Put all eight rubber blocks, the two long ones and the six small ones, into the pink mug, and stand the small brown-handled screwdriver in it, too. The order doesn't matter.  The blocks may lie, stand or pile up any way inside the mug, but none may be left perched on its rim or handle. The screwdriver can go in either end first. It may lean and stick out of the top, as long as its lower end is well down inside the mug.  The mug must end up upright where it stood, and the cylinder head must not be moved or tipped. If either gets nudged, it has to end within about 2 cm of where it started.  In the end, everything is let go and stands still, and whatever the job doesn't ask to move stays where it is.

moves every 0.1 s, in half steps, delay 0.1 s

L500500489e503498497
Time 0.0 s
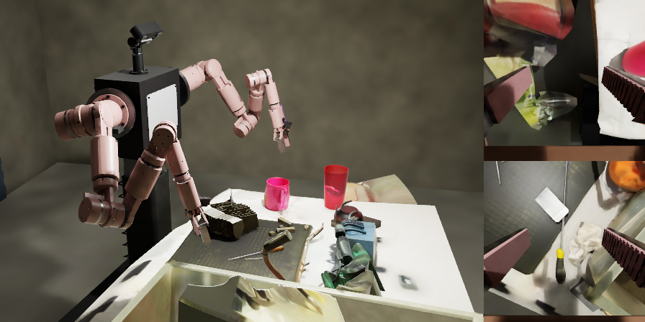C520 R470683571529595493534483408082e414655557 L542685777525596490466499406081e506658815

L504494458498508501500e515488484
L503492420496514501500e527480469
L500490392496518499500e536470457
L492490376498522501500e541462449
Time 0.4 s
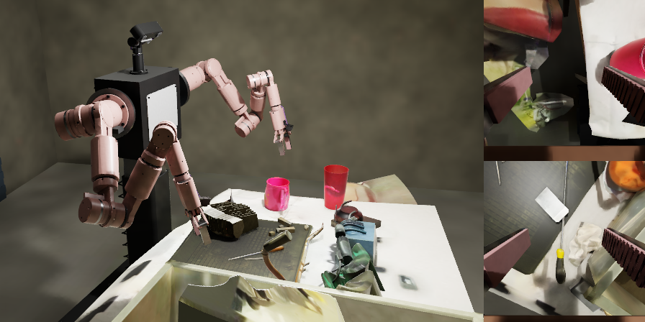C520 R470683571529595493534483408082e414655557 L542685764524596487460497408081e509656811

L483492370502522499500e545452441
L477494376503520497500e542448440
L472498393505518496500e535448443
L475502411507514495500e530446447
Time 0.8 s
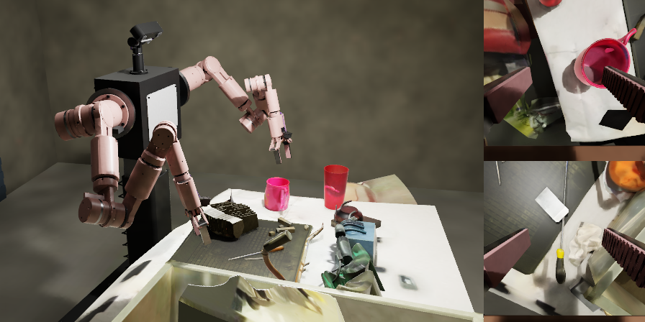C520 R470683571529595493534483408082e414655557 L537686737521596484447498415081e517646799

L478504433506510494500e522452456
L486502456506508494500e516464467
L494500477503506497500e508476480
L501496491e504490494
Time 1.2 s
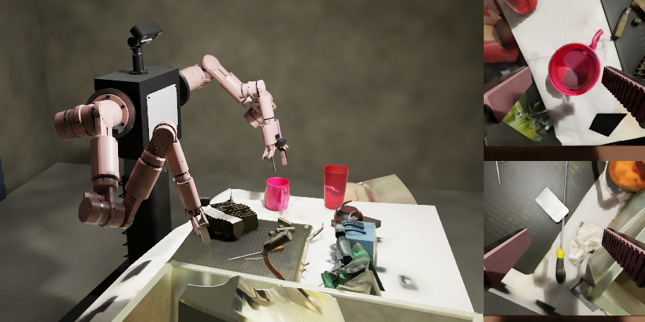C520 R470683571529595493534483408082e414655557 L532688724523596487441503419081e522638790

L504494499
L502494499
L503496501
L503496501
L502494499
L504494499
L504494501
L503494501
L502496499
L502496499
L503494501
L504494501
L504496499
L499494479501502497491
L498490458501506497491
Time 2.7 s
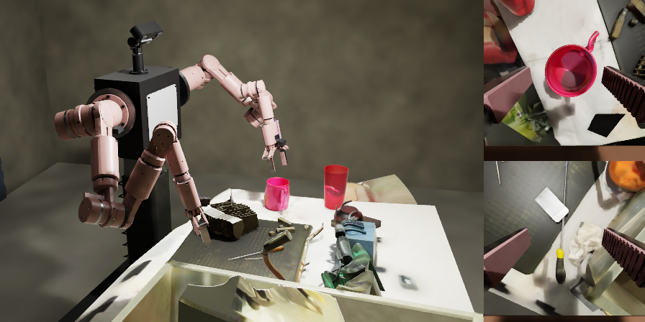C520 R470683571529595493534483408082e414655557 L532688722523596487441503419080e522637788

L489488417499514496468
L484488389498520494474
L485516382497526492472e464504417
L492544382497528491486e455522427
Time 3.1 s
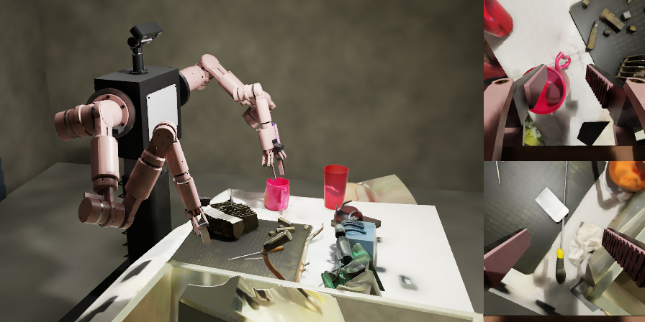C520 R470683571529595493534483408082e414655557 L530687703525595483432505427046e519635776

L498574411497524492493
L508594440500522494500
L511578471501512497500
L511552490499504498500e469542496
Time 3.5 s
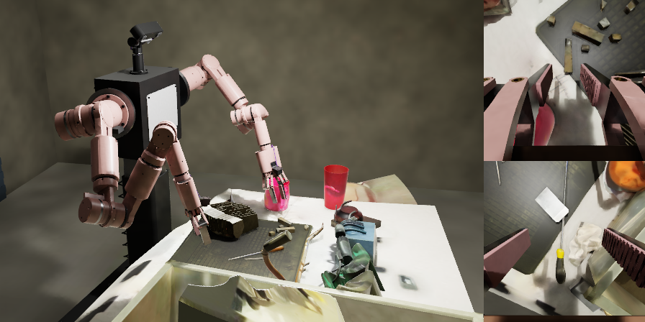C520 R470683571529595493534483408082e414655557 L530704686526594478420508440035e512640767

L507522495e473534497
L497504499
L504494499
L502494499
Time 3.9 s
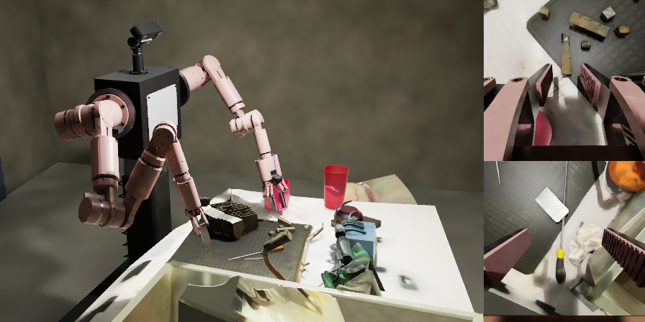C520 R470683571529595493534483408082e414655557 L530710685526594477419508442035e508646767

L502496499
L504496501
L504494501
L504494501
L504496499
L502496499
L503494501
L504494501
L504496499
L507510495500498500500
L510524492500496500500
L510534492
L512542492502496499500e469524485
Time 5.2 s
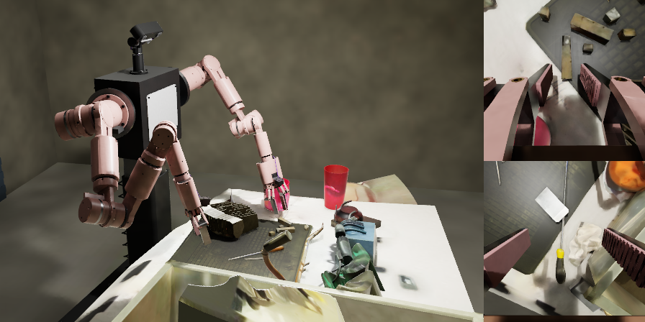C520 R470683571529595493534483408082e414655557 L532714683527593477421508440035e506647766

L511534494e467524486
L502522495
L504510499
L504500499
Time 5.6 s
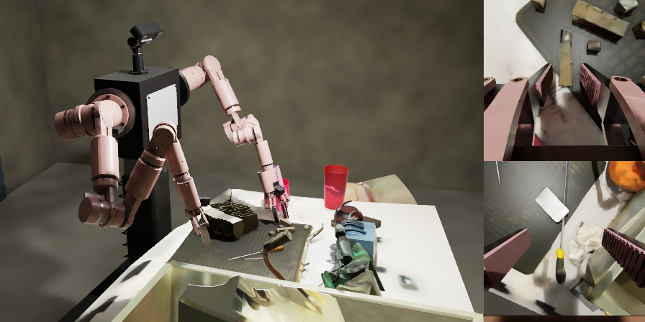C520 R470683571529595493534483408082e414655557 L533720682528594478421509439035e502650764

L504496499500500500465
L504496501500500500465e493506498
L504496499498500501478e494506500
L502496499498500501484
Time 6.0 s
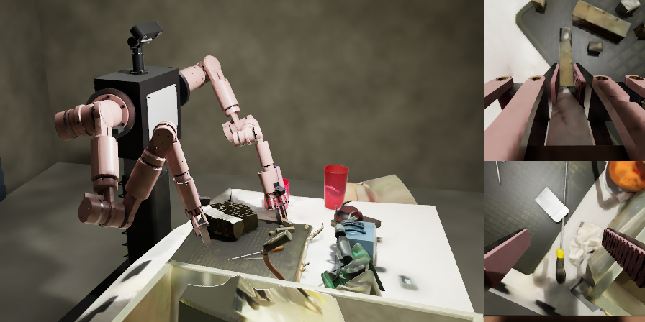C520 R470683571529595493534483408082e414655557 L533721682528594478421509439017e501651764

L503496501500500500484
L502496499500500500484
L504496501
L504496501
L504494499
L504494499
L503496501
L503496501
L504494499
L504496499
L504496501
L504496501
L504496501
L502494499
L504494499
L504474501
L503452503
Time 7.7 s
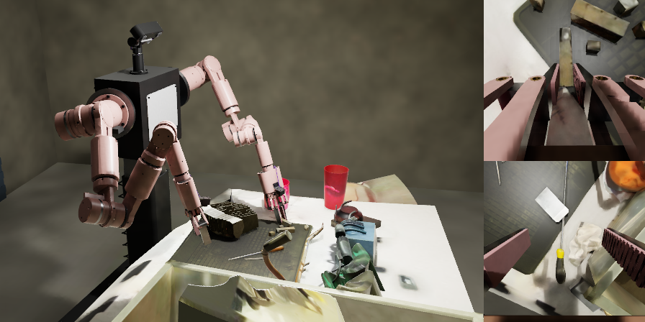C520 R470683571529595493534483408082e414655557 L533720682527594478421508439017e501650764

L502416518509500507490
L501386532516502515490
L500376549521504522490
L500382572527504529490
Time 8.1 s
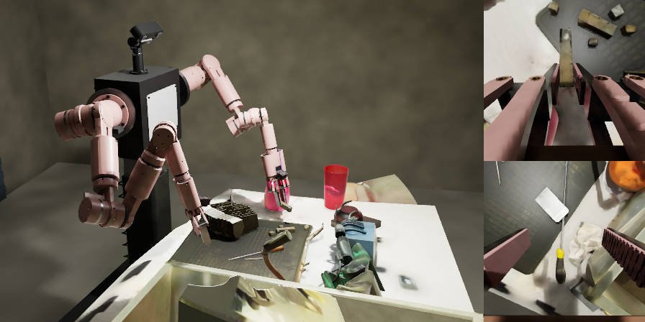C520 R470683571529595493534483408082e414655557 L532703689518598488420507440017e506640760

L499394587530504530490
L498408601532504531490
L497432610528502526490
L495450612523502522490
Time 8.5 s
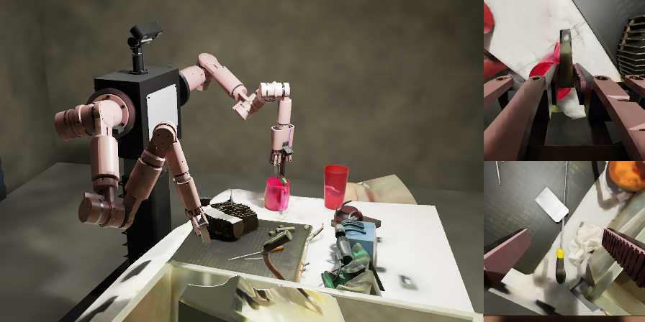C520 R470683571529595493534483408082e414655557 L531683710495599512417503444017e512622757

L496500578514504514490
L500536540506502506490
L496554518
L498558501
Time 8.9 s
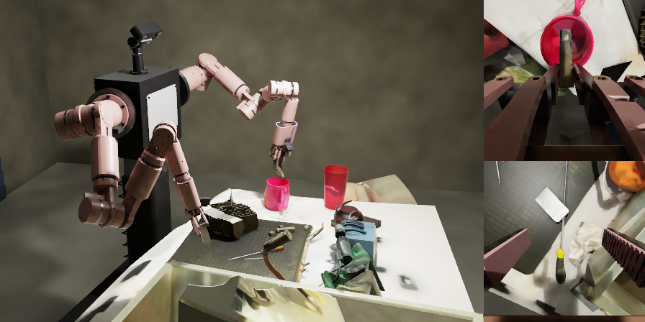C520 R470683571529595493534483408082e414655557 L530685724486597522416500445017e515623761

L497560499
L497556499
L497556497
L497556499
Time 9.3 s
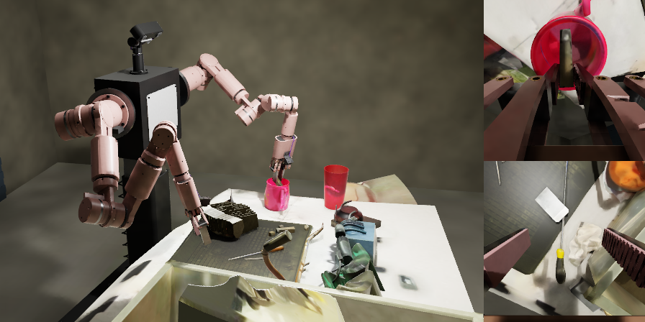C520 R470683571529595493534483408082e414655557 L530699724486597522416500445017e514630763

L497550499
L499540498
L499518498
hold
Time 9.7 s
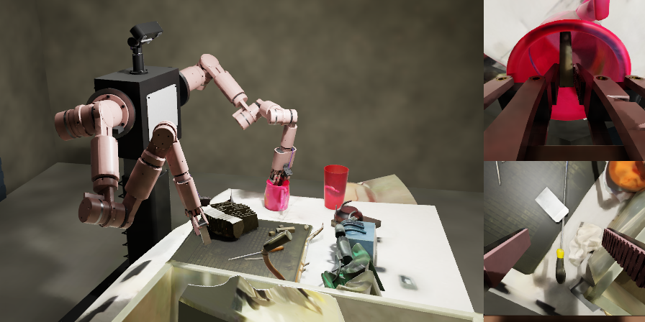C520 R470683571529595493534483408082e414655557 L529709724486597522416500445017e512634763

L502496499
L502496499
L501496497
L501494497
L502494499
L502496499
L502496499
L501496497
L501496497
L502494499
L502494499
L502496499
L501494497500500500514
L501494497500500500508
L502494499498500501506
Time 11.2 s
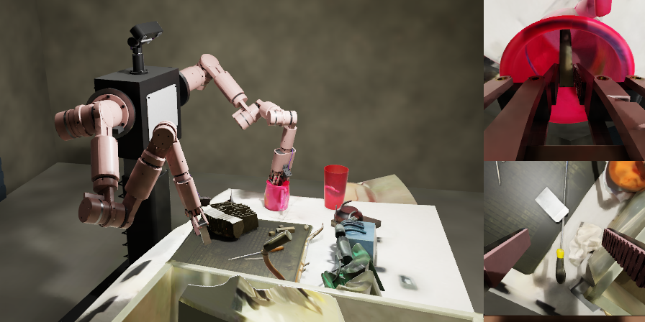C520 R470683571529595493534483408082e414655557 L529710724486596522416500445021e512634763

L502494499
L501496497
L502496499
L502494499
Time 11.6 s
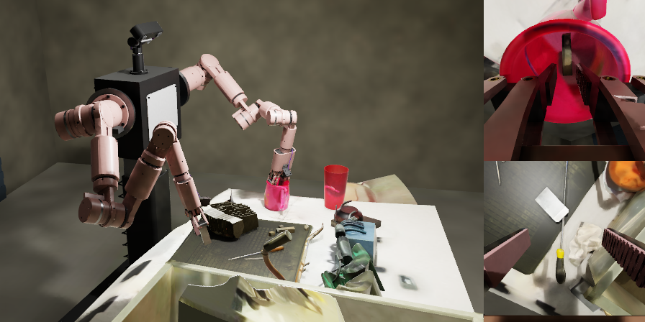C520 R470683571529595493534483408082e414655557 L529710724486597522416500445025e512634763

L501494497
L501496497
L502496499
L502496499
L501494497
L502494499
L502496499
L502496499
L503476497
L505460496
L506428492494502496500
L505400490489504493500
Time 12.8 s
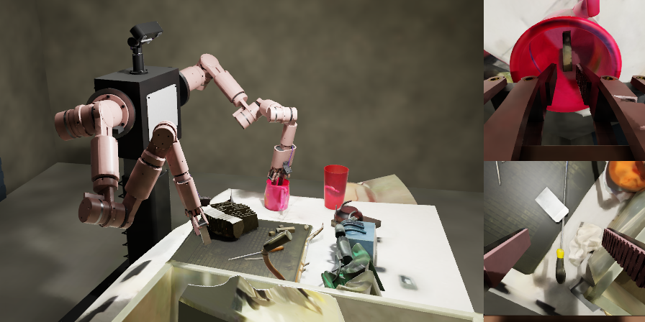C520 R470683571529595493534483408082e414655557 L529704724486597522416500445025e512632762

L506396470484508491500
L505398454478510487500
L503440425474510486509
L503482401474512486509
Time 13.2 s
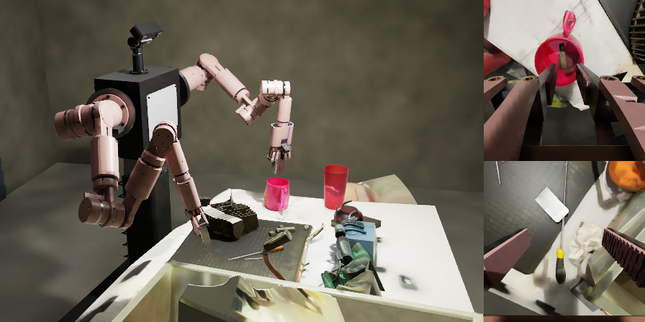C520 R470683571529595493534483408082e414655557 L530684716495600509414500450026e514628763

L502518397471514485509
L501544396469514485500
L499562403472512487500
L498570411473512489500
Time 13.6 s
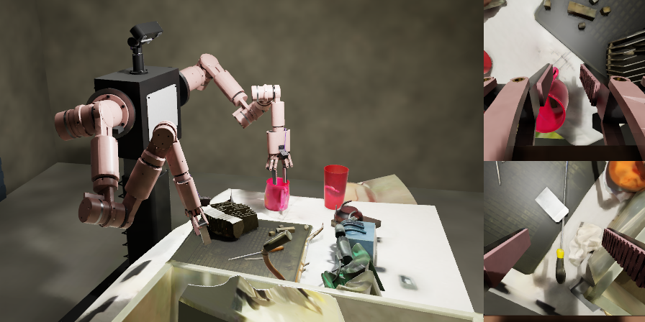C520 R470683571529595493534483408082e414655557 L531690693507599486409500458035e511633761

L500574422478510491500
L499574430483508493500
L499554456490506495500
L500538477496502499500
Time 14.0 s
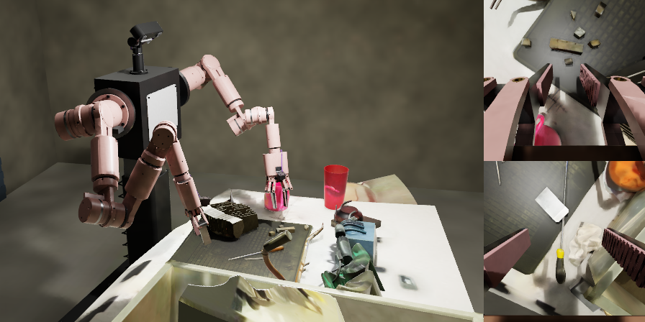C520 R470683571529595493534483408082e414655557 L530707675512594469406500465035e506642762

L502516489
hold
L504494499
L503494501
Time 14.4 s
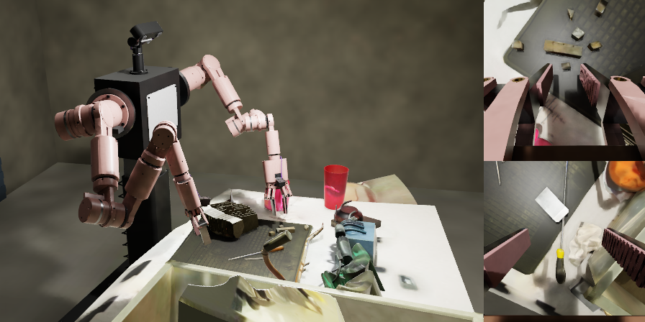C520 R470683571529595493534483408082e414655557 L530710673511594468406500465035e505644761

L502494499
L504496499
L504494499
L503494501
L503496501
L504496499
L504494499
L502494499
L502496499
L502496499
L503510497499498498500
L502524493499496498500
L501536491500496500500
L505544490500496500500
L504534492
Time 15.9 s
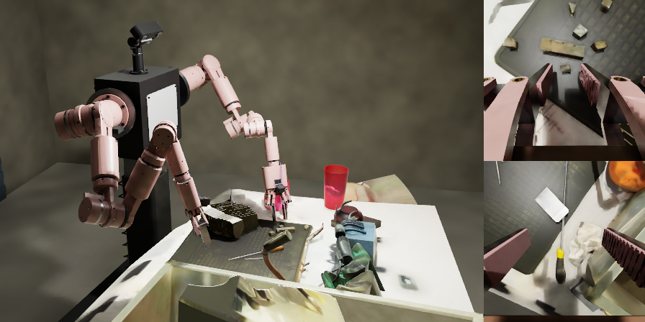C520 R470683571529595493534483408082e414655557 L530716672513594468407500463035e503645760

L502522495
L505508496
L504500499
L502496499500500500465
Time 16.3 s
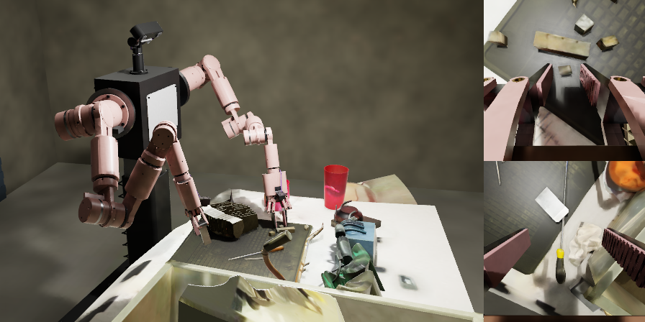C520 R470683571529595493534483408082e414655557 L531722671513594469408500462035e501646759

L502496499500500500465
L504496499498500501478
L504494499498500501486
L504494501500500500486
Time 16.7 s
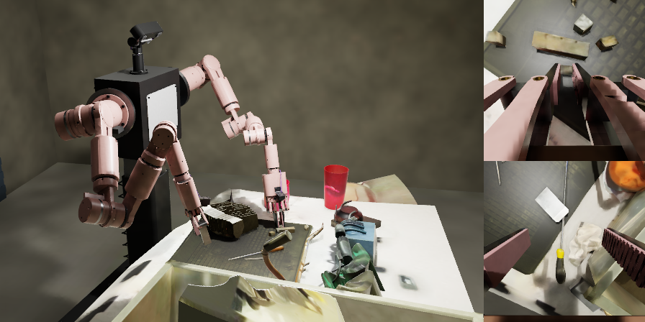C520 R470683571529595493534483408082e414655557 L530722670513594468408500462015e501646759

L504496501500500500486
L504496499
L502496499
L502494499
L502494499
L504496499
L504496499
L502494499
L503494501
L504496501
L504496499
L504494499
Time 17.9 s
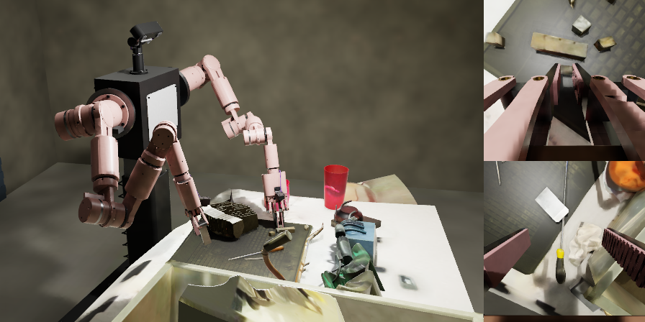C520 R470683571529595493534483408082e414655557 L530722670513594468407500462014e501646759

L504494499
L502496499
L502496499
L504472501
L503450503
L503416520504512501490
L504388535510522503490
L509380556513532502490
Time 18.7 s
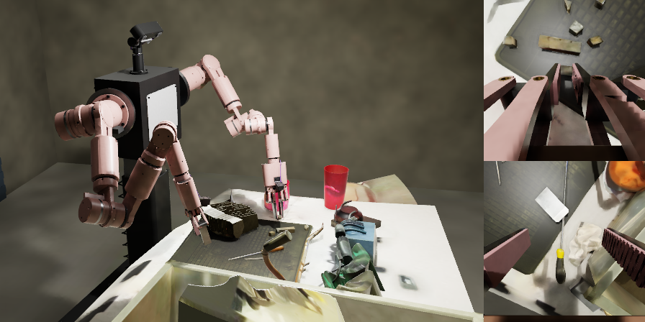C520 R470683571529595493534483408082e414655557 L529710674509595471405499468014e505642760

L507386578518540502490
L509404597520542501490
L505420609520544501490
L508452623521544499490
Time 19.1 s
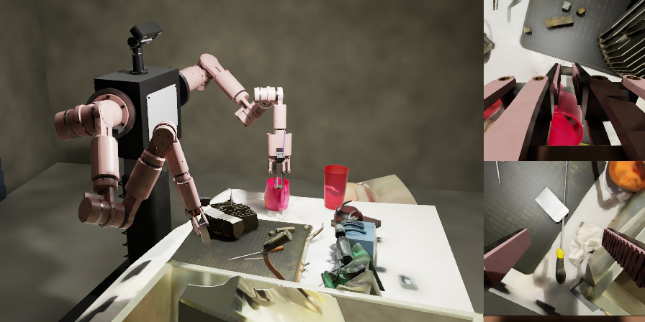C520 R470683571529595493534483408082e414655557 L530688693500599484400500499014e515630765

L509478626520542495490
L506530612516532497490
L506574595511524496490
L504600560506514498490
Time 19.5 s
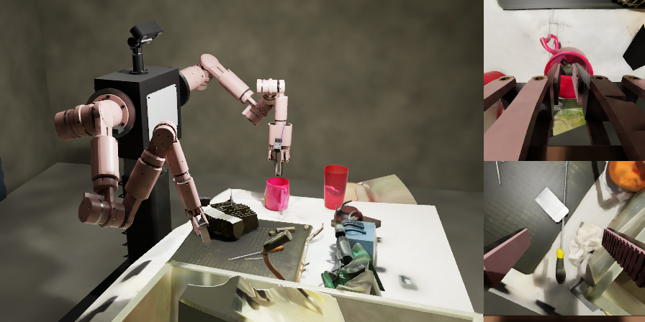C520 R470683571529595493534483408082e414655557 L531690719500600498404500527014e520632777

L504612528
L503582514
L499550509
L501520504502500499514
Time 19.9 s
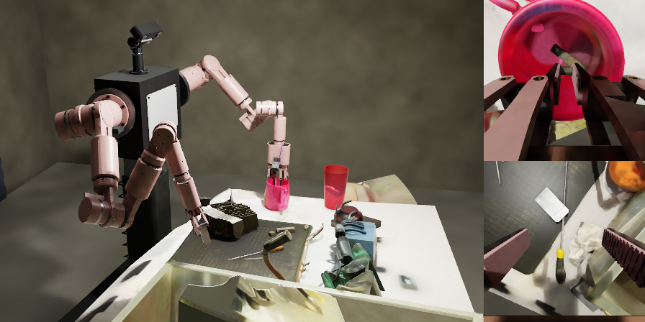C520 R470683571529595493534483408082e414655557 L531710725500600500405500531014e518642785

L501500502502500499509
L504494499500500500506
L504494499
L502494499
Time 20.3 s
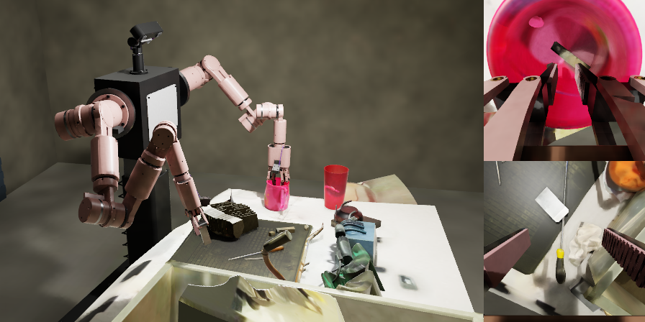C520 R470683571529595493534483408082e414655557 L531712726500600501405500530022e518643786

L503496501
L504496499
L504494499
L502494499
L502496499
L504494499
L504494499
L504494499
L502494499
L502496499
hold
L502496499
L501478497
L502460493
L502426487494500500500
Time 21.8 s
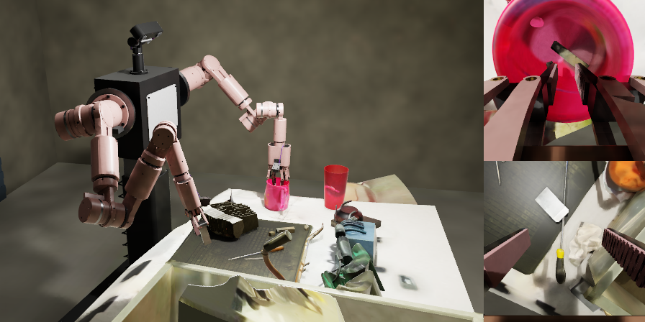C520 R470683571529595493534483408082e414655557 L531709726500600501405500530022e518642785

L500396481490498501500
L503406448482498502500
L505424420475498502500
L504464397472496504500
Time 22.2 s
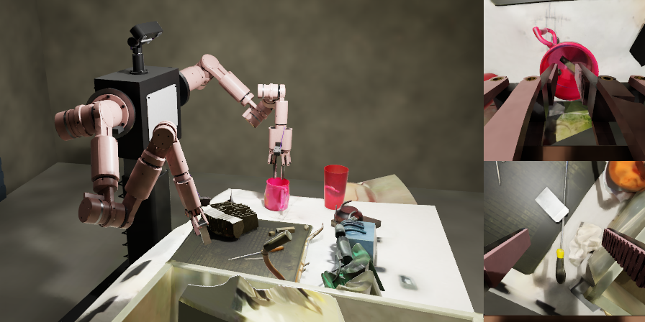C520 R470683571529595493534483408082e414655557 L531689715498599489404501528022e520635781

L501498379468496505500
L499522379468496505505
L497536380466496506505
L498546386468496505500
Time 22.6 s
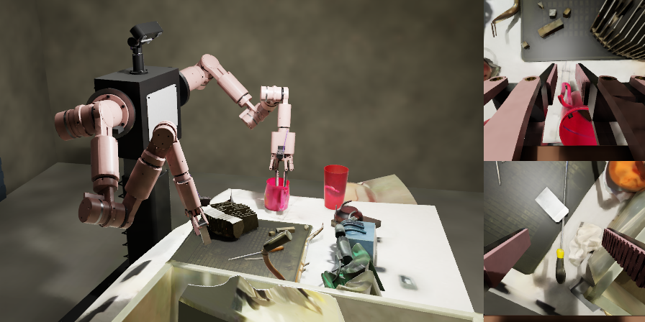C520 R470683571529595493534483408082e414655557 L531691691496594466403505525024e517637775

L498554393470496504500
L498556399474498505500
L497558410480498503500
L497544437488498502500
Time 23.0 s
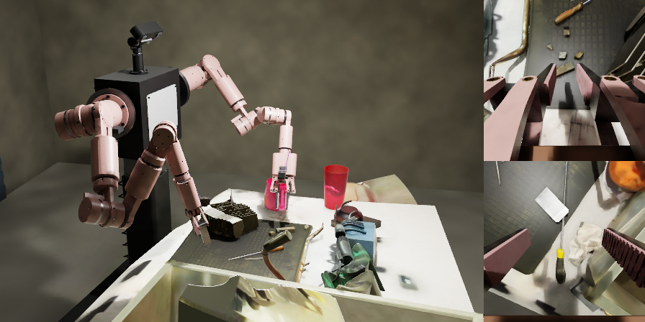C520 R470683571529595493534483408082e414655557 L531703667494584446403507521026e510644770

L497532463494500502500
L500512483
hold
L502496499
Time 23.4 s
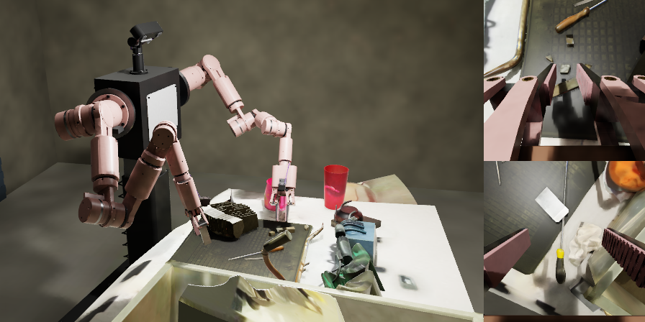C520 R470683571529595493534483408082e414655557 L531710660493582443402507521026e507645765

L502496499
L502496499
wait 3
L501514491
L501530485
L498532484
L498532484
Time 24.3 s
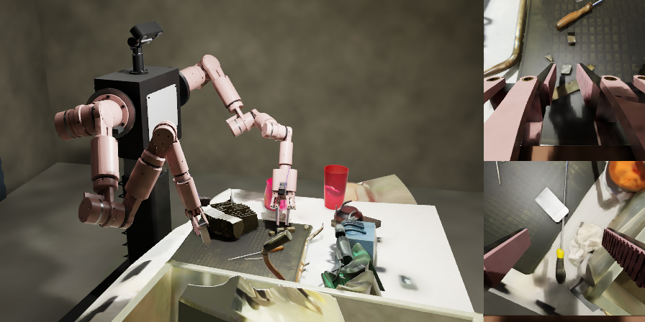C520 R470683571529595493534483408082e414655557 L531714658494582443402507521026e506644764

L497524486
L499518490
L499516492
L499514492
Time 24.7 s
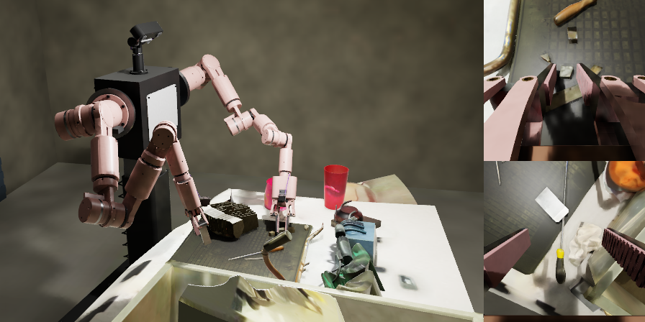C520 R470683571529595493534483408082e414655557 L531719656494582443402507521026e504642760

L499508496
hold
L499500498500500500474
L501500497500500500474
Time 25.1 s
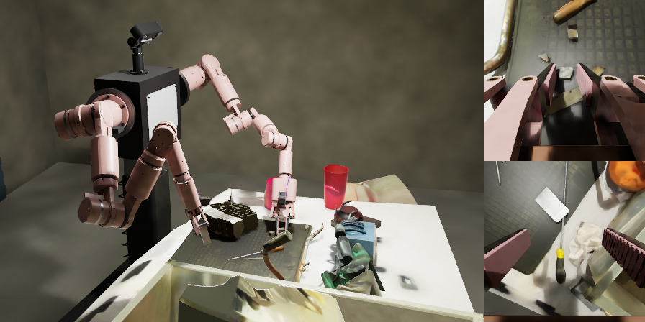C520 R470683571529595493534483408082e414655557 L531721655494582443402507521021e503641758

L500500500500500500484
L500498500500500500484
L500500500500500500484
hold
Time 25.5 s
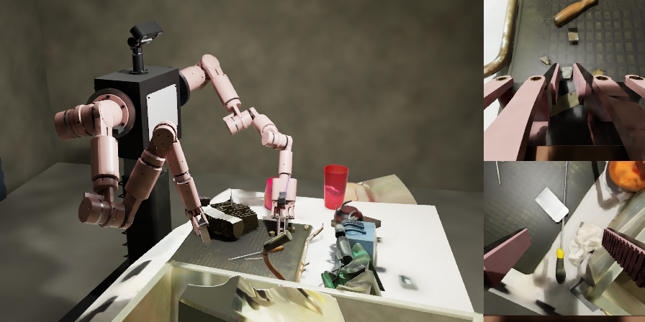C520 R470683571529595493534483408082e414655557 L531720654494582443402507521017e503641758

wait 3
L501484510
L500468519
L502450548508496499490
L500434572516492498490
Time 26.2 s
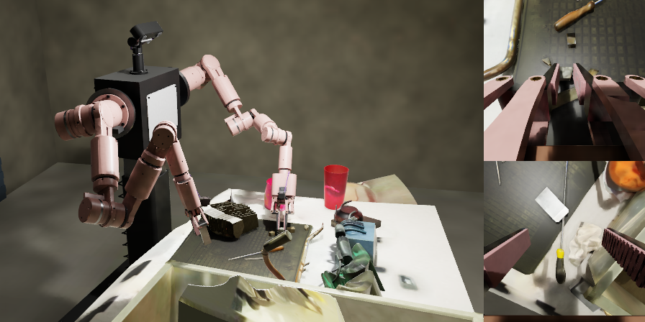C520 R470683571529595493534483408082e414655557 L530715658494582444402506520017e505643762

L504432590524488496490
L503432599533482497490
L503432603538480499490
L503434603540480499490
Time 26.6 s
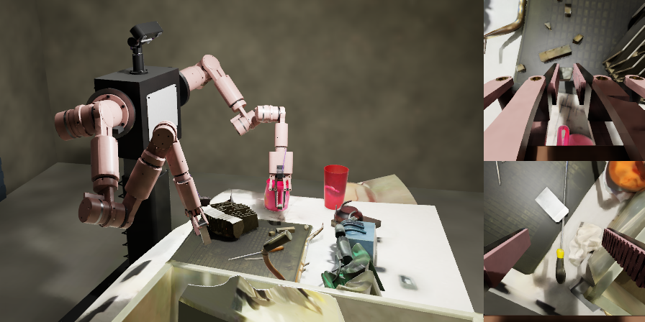C520 R470683571529595493534483408082e414655557 L530702679499593463400503509017e511642768

L503444609540480500490
L503448609541480502490
L502466614537482504490
L502482618534484505490
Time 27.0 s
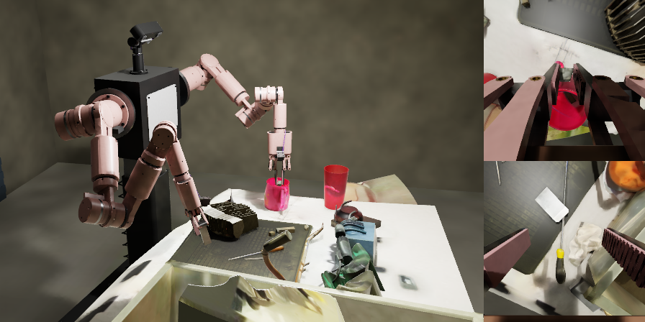C520 R470683571529595493534483408082e414655557 L531690704502600494400502494017e515632766

L501524597523488505490
L501558574514494503490
L499584545507498502490
L500594517
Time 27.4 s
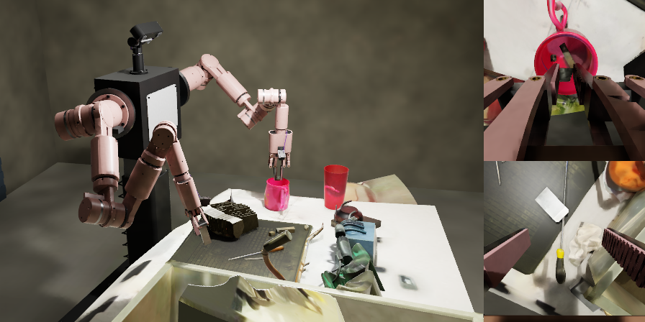C520 R470683571529595493534483408082e414655557 L531697722499600510401500487017e516635771

L498574511
L498546507
L499520504500500500514
L499504503500500500509
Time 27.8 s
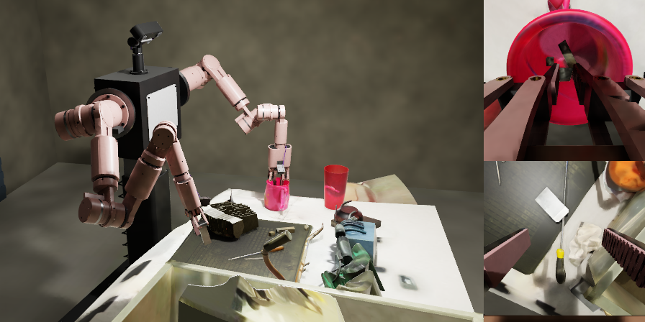C520 R470683571529595493534483408082e414655557 L531710724499599510401500487018e514642775

L500500500500500500506
hold
hold
hold
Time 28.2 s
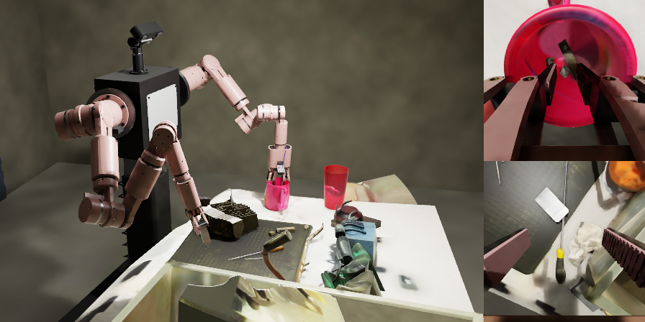C520 R470683571529595493534483408082e414655557 L531710724499600510401500487025e514642775

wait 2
L499478498
L501458496
L500422489494488500500
L500390487485478501500
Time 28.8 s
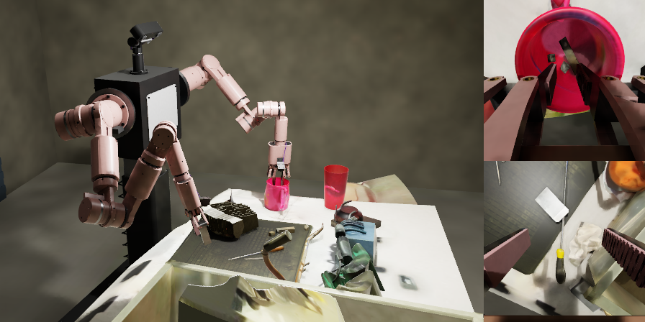C520 R470683571529595493534483408082e414655557 L531704725498599510401500485025e515640774

L496390459477466495511
L491396433472454493511
L486440401467450491521
L483480376465444485516
